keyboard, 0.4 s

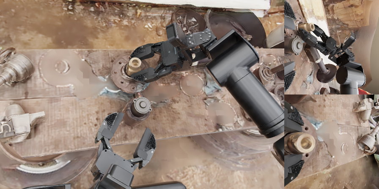R 147 643 367, -74 67 -7, -12 -3 99, 46. L 135 552 160, 43 18 88, 89 4 -45, 67. Camera 713, 25 89 38, 96 -27 0

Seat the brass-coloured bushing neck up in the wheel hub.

R> d2 r2 s2 k2 j5 x46
